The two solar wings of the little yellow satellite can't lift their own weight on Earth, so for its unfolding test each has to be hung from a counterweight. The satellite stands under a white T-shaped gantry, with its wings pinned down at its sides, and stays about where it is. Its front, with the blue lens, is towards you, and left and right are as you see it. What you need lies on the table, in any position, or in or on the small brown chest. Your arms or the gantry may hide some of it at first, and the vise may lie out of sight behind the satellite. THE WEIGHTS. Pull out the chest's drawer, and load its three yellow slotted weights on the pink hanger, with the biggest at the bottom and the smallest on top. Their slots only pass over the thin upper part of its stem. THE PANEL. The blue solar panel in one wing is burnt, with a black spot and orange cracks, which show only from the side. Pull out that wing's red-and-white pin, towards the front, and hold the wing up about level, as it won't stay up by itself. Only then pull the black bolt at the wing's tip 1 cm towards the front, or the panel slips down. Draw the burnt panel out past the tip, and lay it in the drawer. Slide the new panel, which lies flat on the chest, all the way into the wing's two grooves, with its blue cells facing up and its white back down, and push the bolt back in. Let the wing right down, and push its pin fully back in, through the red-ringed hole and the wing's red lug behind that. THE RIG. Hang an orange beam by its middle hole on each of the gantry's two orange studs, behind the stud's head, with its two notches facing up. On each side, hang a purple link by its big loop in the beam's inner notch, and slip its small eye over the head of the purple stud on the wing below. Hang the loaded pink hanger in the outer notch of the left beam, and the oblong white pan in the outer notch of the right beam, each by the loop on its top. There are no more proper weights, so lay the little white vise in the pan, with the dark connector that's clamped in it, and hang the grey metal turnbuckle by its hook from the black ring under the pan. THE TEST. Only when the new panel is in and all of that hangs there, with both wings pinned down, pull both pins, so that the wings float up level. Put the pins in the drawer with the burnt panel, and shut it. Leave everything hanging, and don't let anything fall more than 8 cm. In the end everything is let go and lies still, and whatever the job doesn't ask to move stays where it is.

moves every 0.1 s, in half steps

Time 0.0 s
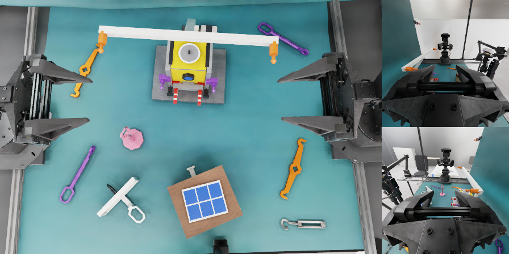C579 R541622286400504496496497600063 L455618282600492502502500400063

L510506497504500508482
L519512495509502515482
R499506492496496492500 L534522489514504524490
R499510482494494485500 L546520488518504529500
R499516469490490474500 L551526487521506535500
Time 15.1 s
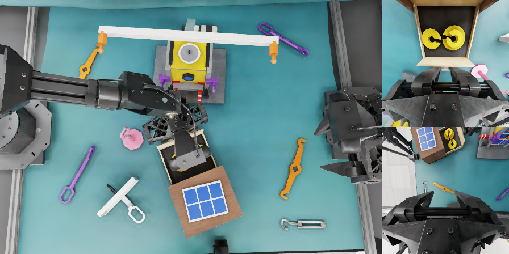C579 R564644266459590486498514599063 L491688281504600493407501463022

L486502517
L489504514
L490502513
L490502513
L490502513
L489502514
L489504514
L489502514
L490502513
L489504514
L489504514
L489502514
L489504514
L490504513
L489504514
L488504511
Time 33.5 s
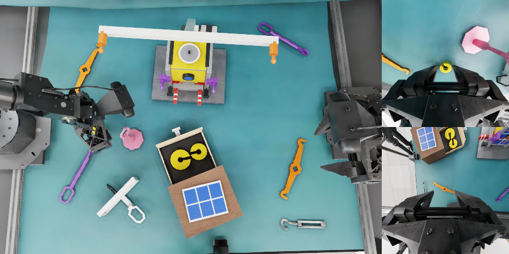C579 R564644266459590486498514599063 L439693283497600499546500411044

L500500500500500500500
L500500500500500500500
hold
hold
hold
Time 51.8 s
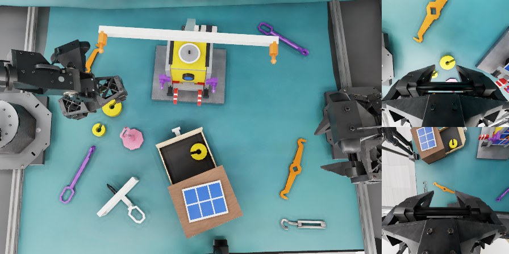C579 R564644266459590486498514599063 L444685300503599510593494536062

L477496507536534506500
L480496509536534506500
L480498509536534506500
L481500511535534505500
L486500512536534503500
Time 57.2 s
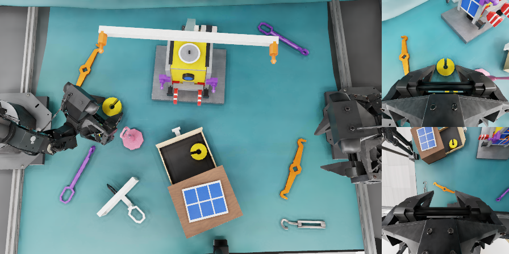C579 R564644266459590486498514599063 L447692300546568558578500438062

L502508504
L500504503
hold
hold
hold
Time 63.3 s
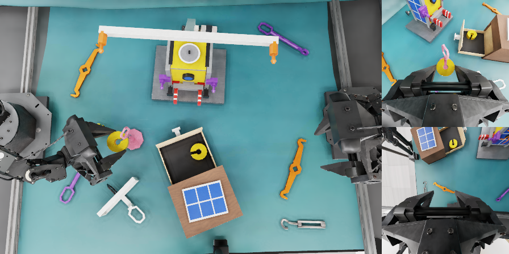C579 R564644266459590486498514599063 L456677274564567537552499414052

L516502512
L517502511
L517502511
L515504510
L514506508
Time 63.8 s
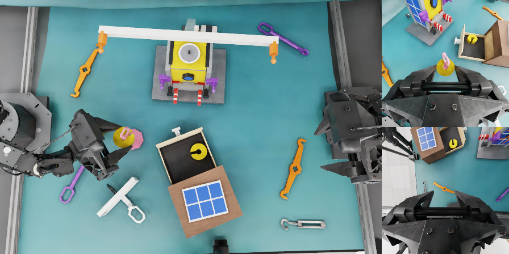C579 R564644266459590486498514599063 L460677276564567537552498415052

L511504506
L509504507503502502490
L511504509
L509504507
L505504504
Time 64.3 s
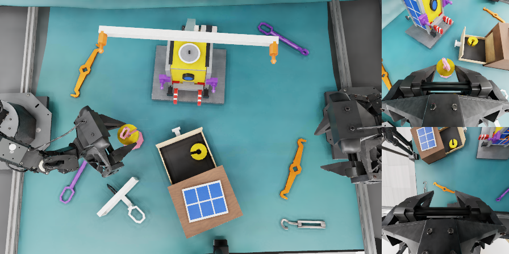C579 R564644266459590486498514599063 L462677278564567538552499415052

L502506501
L500504500
L500504500
L500504500
L499504502
L498506499
L499504502
L500504500
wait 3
L497504500
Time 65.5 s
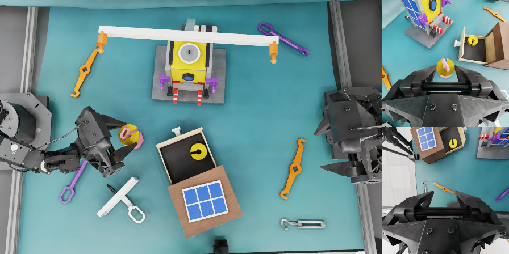C579 R564644266459590486498514599063 L463677278564567538551499414052

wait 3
L494516498502502501490
L491528495503502502490
L490532497
L487534500
L488536503
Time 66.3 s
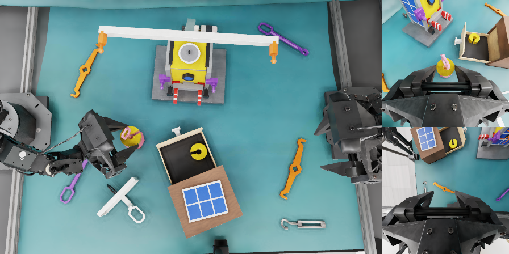C579 R564644266459590486498514599063 L463682277564567538552500414052

L489538501
L490530503
L490526503
L489524501
L488524503
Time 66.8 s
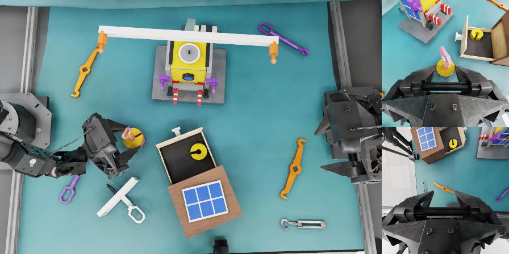C579 R564644266459590486498514599063 L463687277564567538551500414052

L488522503
L488522506502500501490
L489520504
L489514504
L488508506
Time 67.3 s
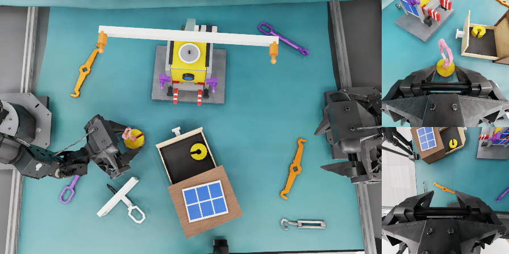C579 R564644266459590486498514599063 L464690277564567538551500414052

L488506506
L488506506
L488504506
L488504506
L488504506
L487504507
L486504504
L488504506
L488504506
L488504506
L488504506
L488504506
L488504506
L488504506
L488504506
L488504506
L488504506
L488504506
L488504506
L488504506
L488504506
L488504506
L488504506
L488504506502498501514
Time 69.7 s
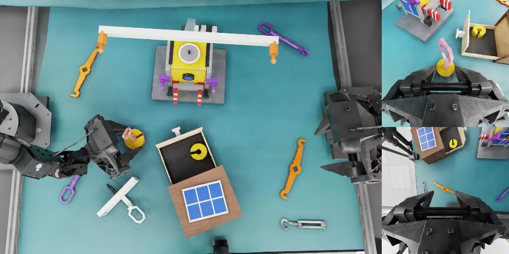C579 R564644266459590486498514599063 L464690277564566538551500414052

L489504504500498500512
L477488494499500502509
L464472484
L457460476
L453458475
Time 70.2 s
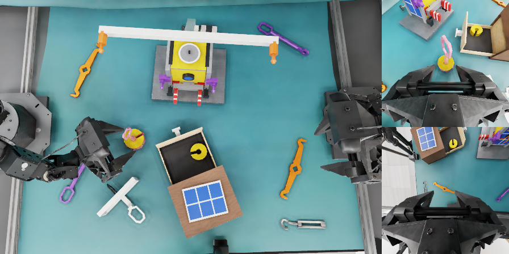C579 R564644266459590486498514599063 L459686274564567538551500414062

L468466482494490498500
L483474486488480496500
L499484492481468495500
L511488493477464494500
L515488491475462493500
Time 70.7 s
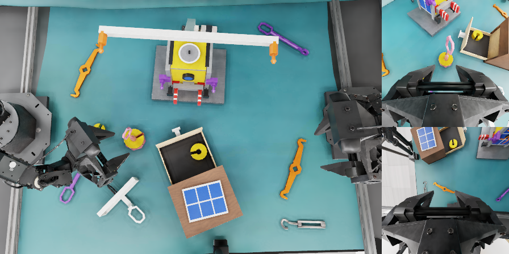C579 R564644266459590486498514599063 L456682272558570541565490425062

L516488490474460494500
L514490488475460496500
L516492487475460496500
L518492487475460496500
L521492483475460496500
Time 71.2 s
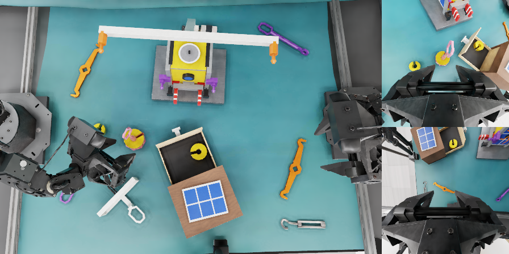C579 R564644266459590486498514599063 L459680269548576544583477450062

L525490481475460496500
L526488483474460497500
L530488485474460497500
L534488483474460497500
L538484484475460496500
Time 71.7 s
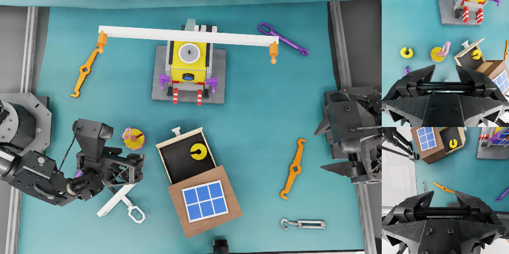C579 R564644266459590486498514599063 L465678266536584541593469481062

L541484487475458496500
L546484490475458496500
L549484493475460496500
L551484497474460497500
L551484500474460497500
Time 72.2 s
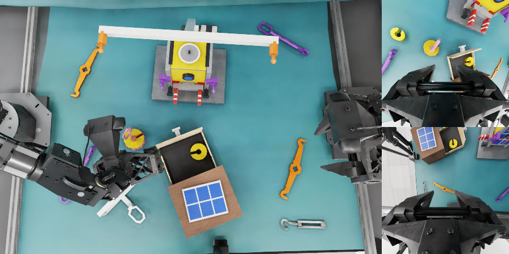C579 R564644266459590486498514599063 L473676265526590536594468512062

L554484500474460497500
L556486501474460497500
L556486501474460497500
L557486502473460499500
L557486505473460499500
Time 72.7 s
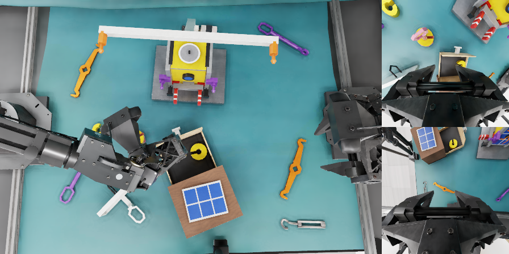C579 R564644266459590486498514599063 L485674266515596524585475547062

L560486504471460498500
L560484504470462496500
L562484503470462496500
L563484504468464498500
L565484505468464498500
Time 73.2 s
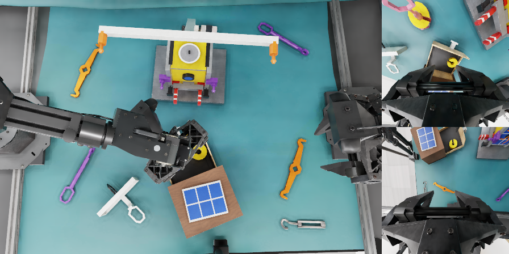C579 R564644266459590486498514599063 L497674268509599506568490572062

L563484504470468496500
L559484503470470496500
L541500500480480497500
L523516500488488496500
L514520498494494495500
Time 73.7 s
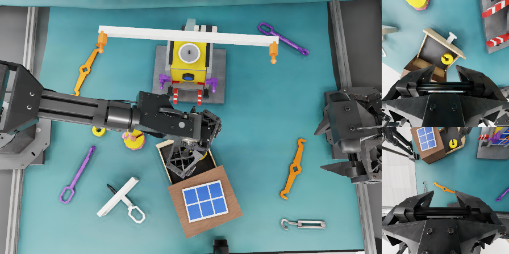C579 R564644266459590486498514599063 L505677269508599493557501582062

L510510497497496495500
L503510500
L502510501
L500514500
L500510500
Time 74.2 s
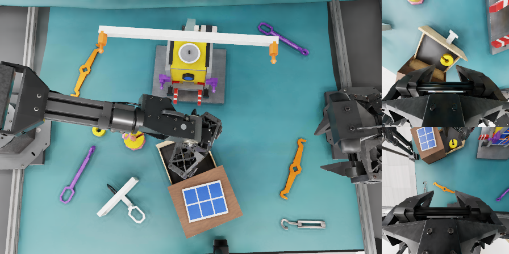C579 R564644266459590486498514599063 L505681268509599492556501583062

L500510500
L500510497
L500510500
L500504500
hold
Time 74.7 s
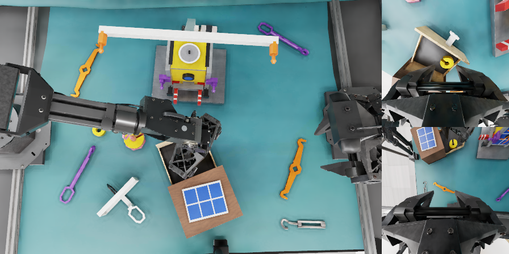C579 R564644266459590486498514599063 L505684269509599493556501583062

L500494500
L500494500
L502492501
L502490501
L501492498
L502490501
L501490498
L501490498
L502490501
L503490500
L500492500
L502492501
L502490501
L502492501
L502490501
L502490501
L502490501
L502490501
L503490500
L501492498
L503492500
L501492498
L503490500
L500500500500500500491
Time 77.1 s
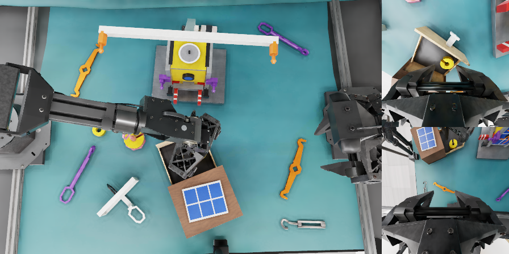C579 R564644266459590486498514599063 L505685269509599492556502583060

L501504498500500500491
L501510498502500501494
L498516496
L500514497
L501516496
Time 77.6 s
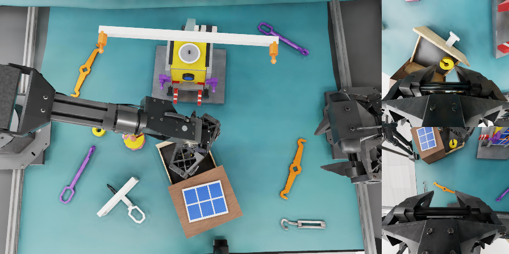C579 R564644266459590486498514599063 L505686269509599492555501583053

L498520493
L499522492502502501500
L499524492
L498518493
L495516493
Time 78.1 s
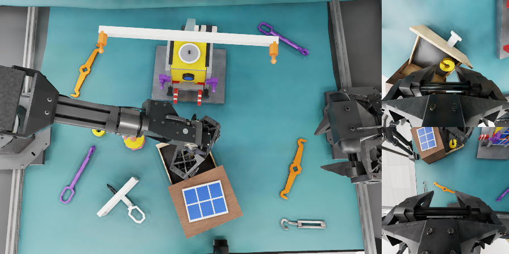C579 R564644266459590486498514599063 L506688268509599493556501583053

L498512496
L497512495
L500500500
L500500500500500500500
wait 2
L498500499500500500478
L500500500500500500478
L500500500500500500487
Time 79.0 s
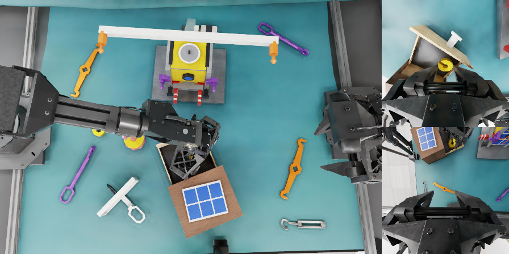C579 R564644266459590486498514599063 L506688268509599493556501583042

L500500497500500500489
L500500497500500500489
L500500497500500500489
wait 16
L504472501500500497490
L507444501
L507412501
L511388499499500492490
L495400493499514492490
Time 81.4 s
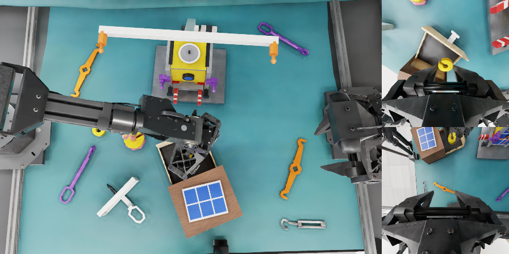C579 R564644266459590486498514599063 L505680268508599493556502583042

L476426489499526494490
L462448483501538496490
L449464480500544497490
L446470478500546497490
L443472478500546497490
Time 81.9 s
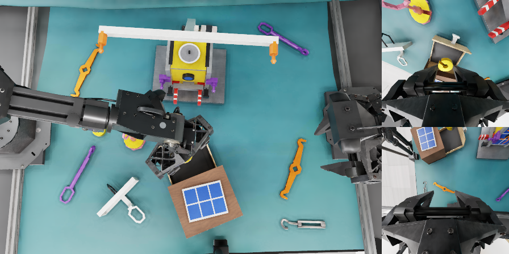C579 R564644266459590486498514599063 L496670265507599490577501564042

L442474482501546498490
L441476484501546498490
L441480484500546497490
L440482486500546497490
L440484486501546498490
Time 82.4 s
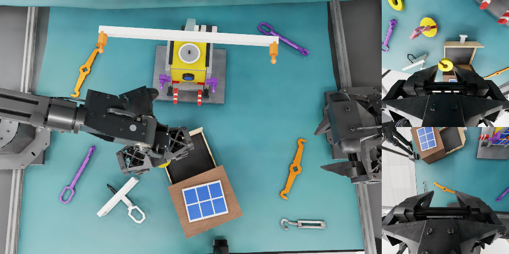C579 R564644266459590486498514599063 L483667262504599489594500533042

L440484488501546498490
L437488489500546500490
L437488493500546500490
L437490496500546500490
L437492496500546500490
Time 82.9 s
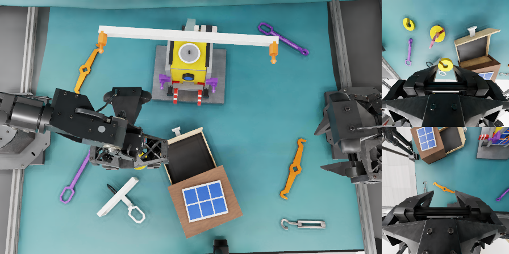C579 R564644266459590486498514599063 L470665261500599488600500499042

L436496500499546502490
L435496505499546502490
L436498516500546500490
L436500526500544500490
L438506540500542500490
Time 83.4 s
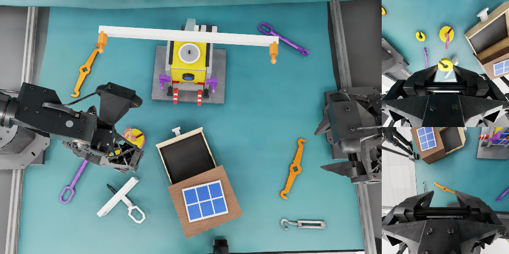C579 R564644266459590486498514599063 L456665263496599488593500464042

L436510551502542501490
L445518563502538501490
L451524568502534501490
L458526566502528501490
L468532566500522503490
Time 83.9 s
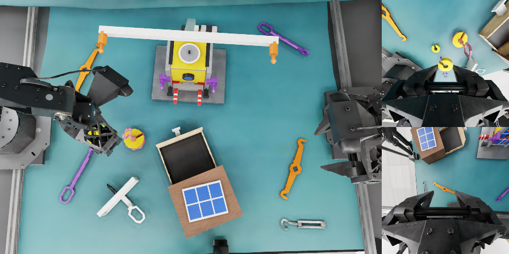C579 R564644266459590486498514599063 L445668276493599490580500440042

L474540568500520503490
L478544572500518503490
L485534554500512503490
L487540551499514504490
L487546558500518503490
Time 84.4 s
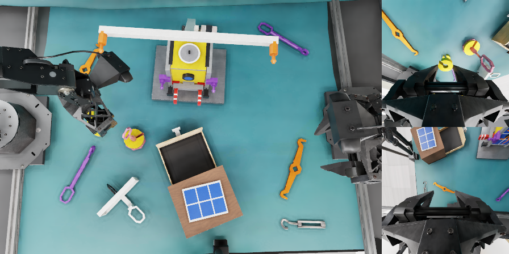C579 R564644266459590486498514599063 L441674287493599491572499431042

L486552566500520503490
L490538548500512503490
L492540529499508504490
L495544519500508503490
L495546516500510503490
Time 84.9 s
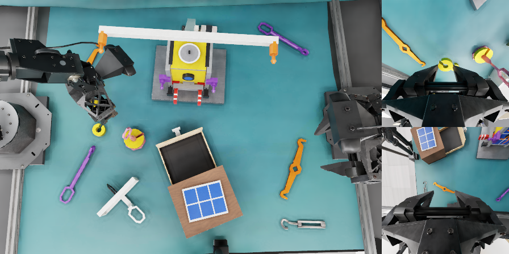C579 R564644266459590486498514599063 L440683297492599493565499424042

L493538515499506504490
L494532508
L495530503
L494528501
L494526501
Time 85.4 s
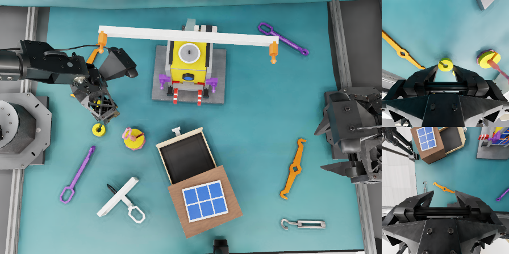C579 R564644266459590486498514599063 L440688298492599493565500424042

L494520501
L494522501
L494524501
L494522501
L494516501
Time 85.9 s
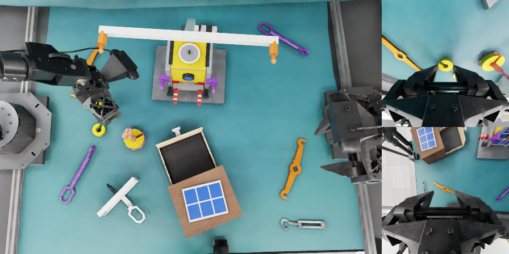C579 R564644266459590486498514599063 L440691298492599493564500423042

L496512499
L493510499
L493508499
L496508499
L497508500
L494508501
L494508501
L496508499
L496508499
L496508499
L494508501
L497508500
L496506499
L496506499
L496502502499500502514
L496496502499498502512
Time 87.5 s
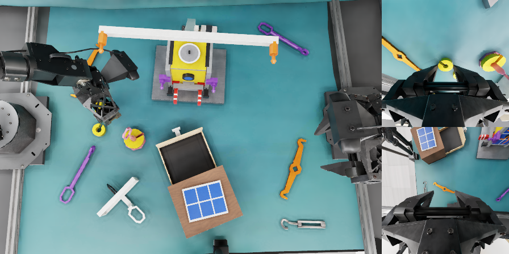C579 R564644266459590486498514599063 L440692298491599493564500423049

L497480500502496501509
L500462497506496502500
L495464496518486504500
L495470493526478506500
L495478496533476503500
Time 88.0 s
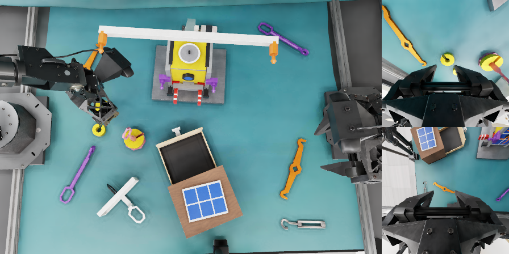C579 R564644266459590486498514599063 L438687298488599499572508431053

L492482497536476503500
L492484501537478501500
L489486501537478501500
L488490503538480497500
L490490503541482494500
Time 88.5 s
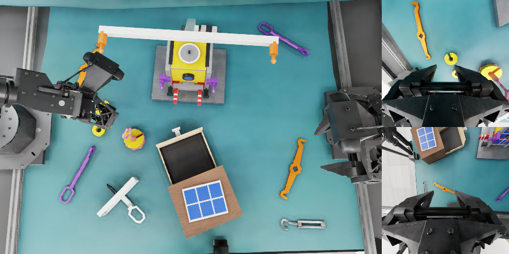C579 R564644266459590486498514599063 L437683297486596526586525456053

L492494504542484492500
L492496504540484491500
L495500503540486488500
L496502505541488487500
L500504503541490484500
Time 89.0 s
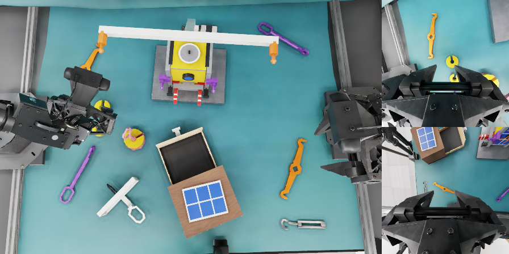C579 R564644266459590486498514599063 L436682297490587548594524476053

L503506502539492480500
L506508502536492477500
L509510502536494475500
L508512503531494476500
L508510503527498478500
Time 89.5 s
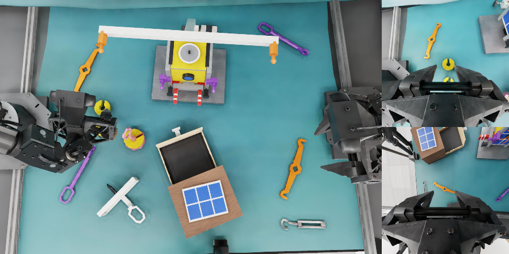C579 R564644266459590486498514599063 L439684296502572569599505491053

L505508504521500486500
L501504506514502496500
L498502506507502501500
L495502506505502504500
L493502505
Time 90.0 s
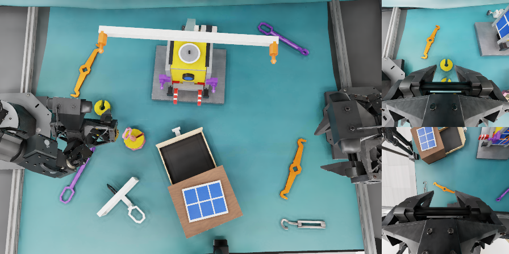C579 R564644266459590486498514599063 L439685296506568573600500492053

L493502505
L493502505
L495502503
L495502503
L495502503
L496502505
L495502503
L495500503
L495500503
L498500503
L498500503
L498500503
L498500503
L498500503
L495500503
L496500505
L498500503
L496500505
L498500503
L496500505
L498500503
L500512510
L502522514502500501500
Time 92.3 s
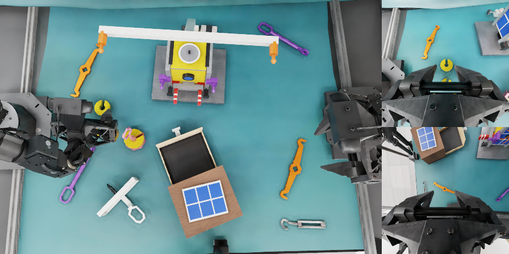C579 R564644266459590486498514599063 L440686296506568573600501491053

L502524517
L499520517
L497518513
L497518510502500501500
L497516510
